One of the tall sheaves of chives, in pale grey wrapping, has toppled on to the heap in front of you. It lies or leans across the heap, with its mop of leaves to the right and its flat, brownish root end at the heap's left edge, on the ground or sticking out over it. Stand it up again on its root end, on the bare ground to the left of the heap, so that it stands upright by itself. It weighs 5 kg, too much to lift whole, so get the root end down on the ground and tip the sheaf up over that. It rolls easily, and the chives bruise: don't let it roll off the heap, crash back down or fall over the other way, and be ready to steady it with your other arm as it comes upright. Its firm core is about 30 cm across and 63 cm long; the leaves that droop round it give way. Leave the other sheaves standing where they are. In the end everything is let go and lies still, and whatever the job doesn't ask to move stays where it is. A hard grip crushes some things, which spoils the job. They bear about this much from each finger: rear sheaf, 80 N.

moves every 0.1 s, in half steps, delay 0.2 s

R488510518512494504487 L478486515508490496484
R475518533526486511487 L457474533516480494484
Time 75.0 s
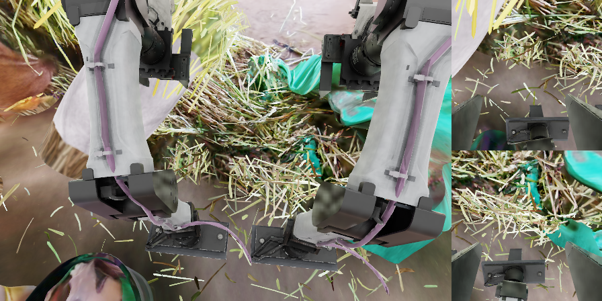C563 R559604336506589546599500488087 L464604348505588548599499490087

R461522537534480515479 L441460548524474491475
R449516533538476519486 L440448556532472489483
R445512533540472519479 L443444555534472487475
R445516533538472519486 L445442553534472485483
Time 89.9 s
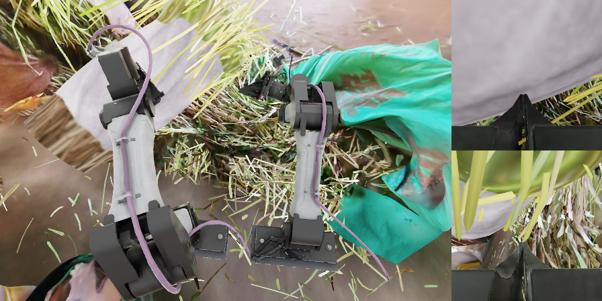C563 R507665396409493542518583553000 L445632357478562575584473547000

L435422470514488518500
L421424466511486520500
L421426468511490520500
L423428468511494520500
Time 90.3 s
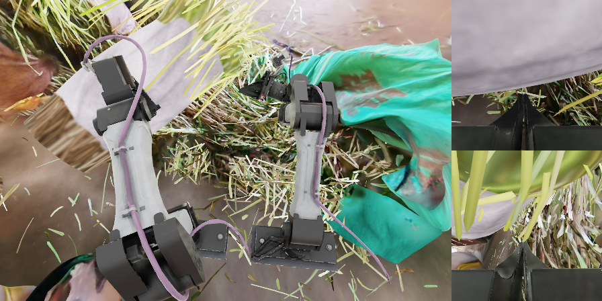C563 R507665396409493542518583553000 L438631349469566569580479556000

L425428470511496520500
L427430472511498520500
L427432472511500520500
L429436472511500520500
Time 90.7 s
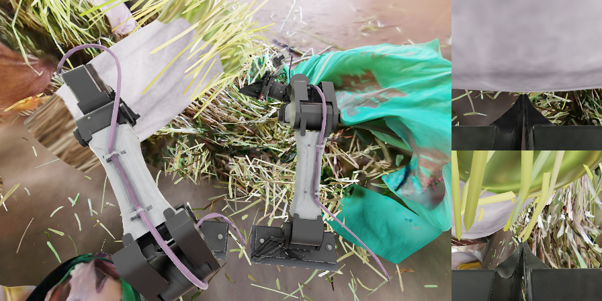C563 R507665396409493542518583553000 L426631340461567563576485563000

L427440474509500520500
L423446476507500520500
L421448478507502520500
R502500496500504500500 L418458486507504520500
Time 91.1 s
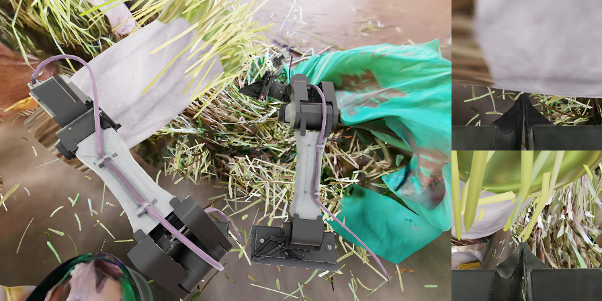C563 R507665396409493542518583553000 L414630332454567558572489568000

R506498490500506498500 L416464494509506520500
R508496490502508496500 L418468498511508520500
R510492490508512492500 L438486510508508514500
R514490490510516490500 L443508519502504512500
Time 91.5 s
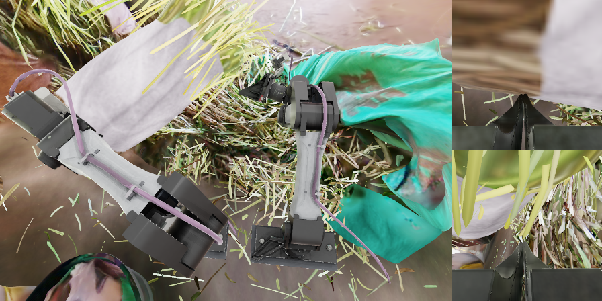C563 R506666394410494543518585550000 L405633328454567558572490569000

R518492490512518490500 L454526513496502506500
R520494491512518488500 L468540507494502498500
R520496491510520488500 L462544501496506496500
R520496491510518488500 L456546501500508496500
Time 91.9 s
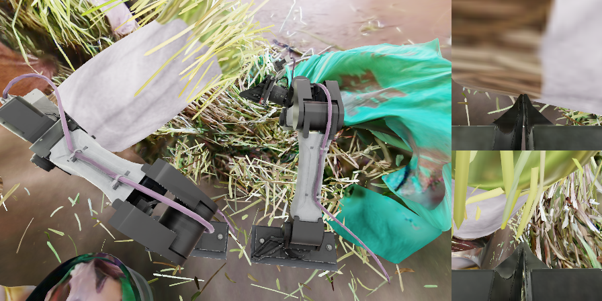C563 R508664390413497549525583550000 L399636329452566557572493569000

R520494493512518488500 L452538507504514498500
R520496491510518488500 L450526515506518502500
R520500491508518488500 L453510525510520504500
R518500494508516490500 L459492531514520506500
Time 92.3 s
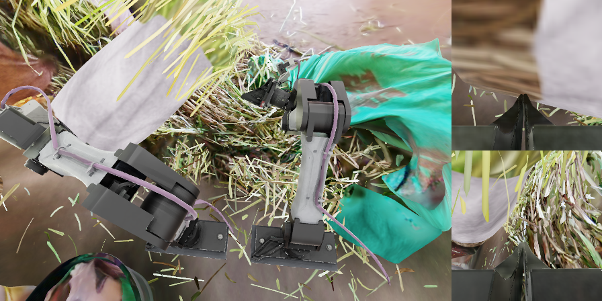C563 R509663387417500555533581549000 L391645327454570555572493569000

R516500498508514492500 L461472537516520508500
R514502500506510494500 L457454531516516514500
R512502498506508494500 L453450531516512516500
R512498498506508494500 L449450531514510518500
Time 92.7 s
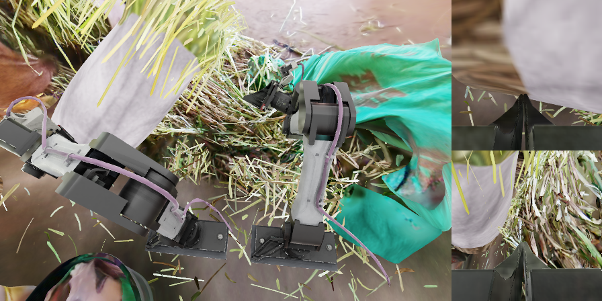C563 R511663386420502560538579548000 L389651328462572558576488564000

R512498496506508494500 L445452533514510518500
R512498498506508494500 L445456533512510518500
R512500498506508494500 L447458531512510518500
R512502498504508494500 L451464527510510516500
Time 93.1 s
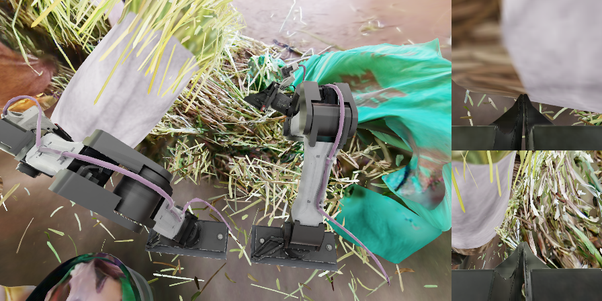C563 R511663385422502563541578548000 L387650330463570560577488562000

R510502500504506496500 L459466523510508514500
R510500502504504496500 L466470517508506512500
R508502502 L470472513508504510500
R508502502 L472472513508504510500
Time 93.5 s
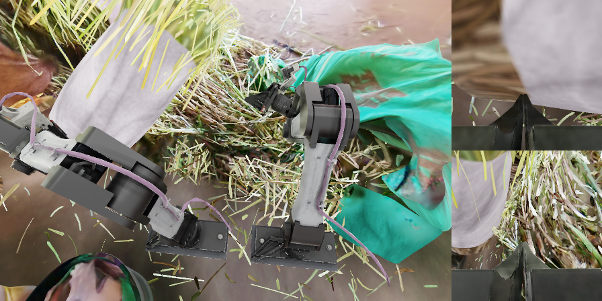C563 R512663384423503564543577548000 L384649332462569562579489560000

R508502502 L472472513508504510500
R506502502 L472472513508504510500
L472472513508504510500
L472472513508504510500
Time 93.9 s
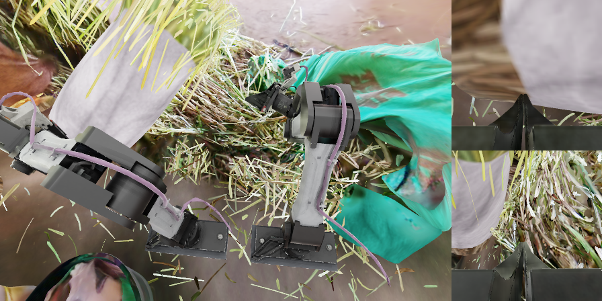C563 R513663384424503565544576548000 L384649332463569562579489560000

L472472513508504510500
L472472513508504510500
R486502512498496504500 L482452494508504510500
R473504525498490506500 L493430474508504510500
R467504533496488508500 L497416464508504510500
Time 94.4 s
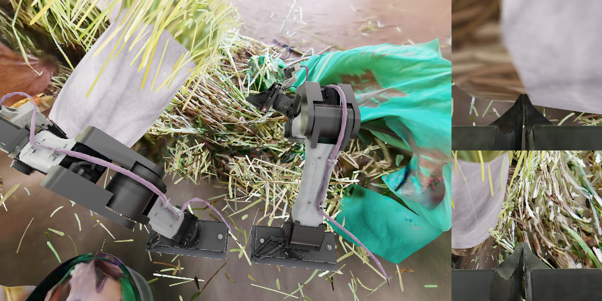C563 R513663385424503565544575548000 L384649332463569563579488560000

R455514539492484510500 L470392499512504516500
R445528535486482512500 L441370538518504518500
R447530531486482512500 L433374554520504519500
R447528529488480512500 L432406562518504510500
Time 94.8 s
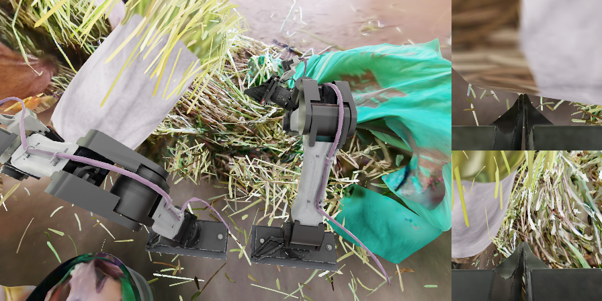C563 R510660392422500563541575551000 L385643327465572561578486561000

R449528529488480512500 L440428574516504502500
R449528527486480512500 L440432578516502502500
R445530525486480512500 L440432582516500502500
R443530527486478512500 L440434584516500502500
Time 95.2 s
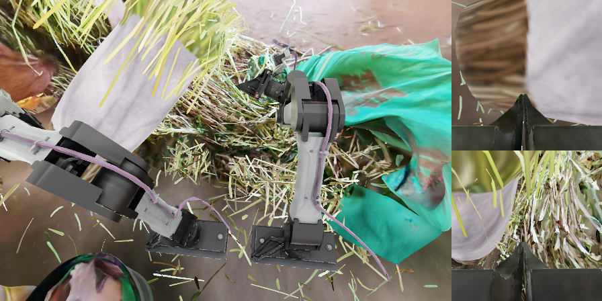C563 R504660398418497558534578553000 L376637335467571562578483560000

R445532525486480512500 L440438580516500504500
R445532525484478512500 L444450583516498502500
R445534527484478512500 L448458587514498502500
R447532525486480510500 L452460585514498502500
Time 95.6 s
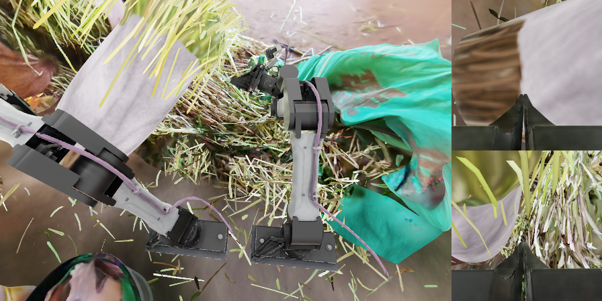C563 R498661404415494552527580554000 L368634346470570564577479560000

R445534523486480510500 L458470587514498502500
R445534521486478510500 L458474583514496504500
R447536519486480510500 L462478579512496504500
R460538509484484508500 L470472559512496506500
